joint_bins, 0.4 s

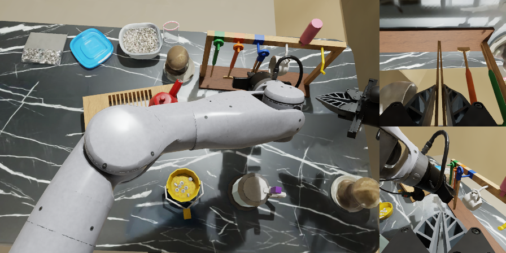R joints 57 -9 -81 -86 75 -9 57, 429 -314 272, 43 77 -47, 87 -49 0, 0. L joints 10 -108 15 -55 49 -3 -65, 544 -193 174, 72 -4 -70, 5 100 0, 11. Camera 164 3 854, 30 -3 -95, 3 -100 4

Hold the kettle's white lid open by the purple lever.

128 128 128 128 128 128 128 0 133 126 131 136 130 128 134 14
